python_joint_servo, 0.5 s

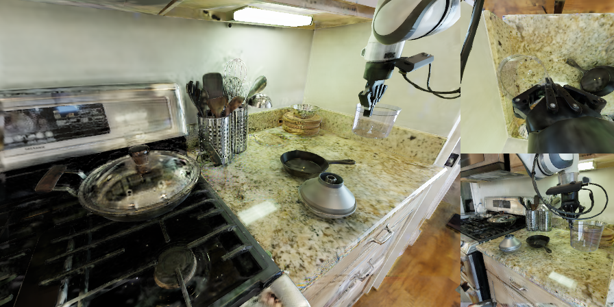R joints -27 11 7 -119 -11 133 -16, 543 -224 179, -1 -14 -99, -6 99 -14, 4. Camera 202 502 355, 78 -42 -46, -47 -88 -1
arm.servo_j([-0.475, 0.186, 0.130, -2.082, -0.199, 2.313, -0.285])
arm.gripper.move(0.004)

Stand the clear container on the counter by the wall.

arm.servo_j([-0.481, 0.347, 0.108, -2.047, -0.209, 2.433, -0.230])
arm.gripper.move(0.000)
